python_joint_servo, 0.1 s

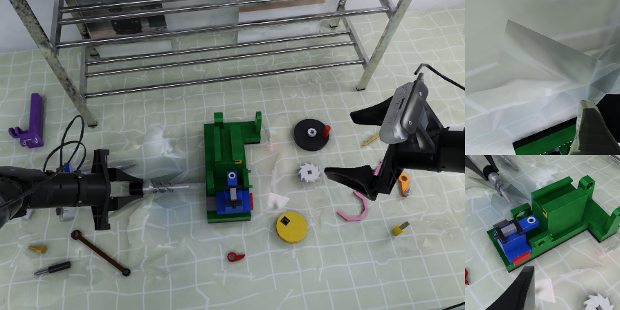R joints 0 78 -54 64 49 -90, 334 -149 216, 49 65 -58, 81 -59 3, 100. L joints 11 113 -63 -63 53 -25, 388 211 38, 24 -66 -71, 92 -8 38, 26. Camera 92 59 676, 47 -7 -88, -14 -99 0
right.servo_j([0.005, 1.365, -0.934, 1.115, 0.854, -1.572])
right.gripper.move(0.100)
left.servo_j([0.186, 1.980, -1.092, -1.095, 0.926, -0.438])
left.gripper.move(0.026)

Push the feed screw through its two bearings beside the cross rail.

left.servo_j([0.185, 1.971, -1.091, -1.106, 0.932, -0.430])
left.gripper.move(0.000)
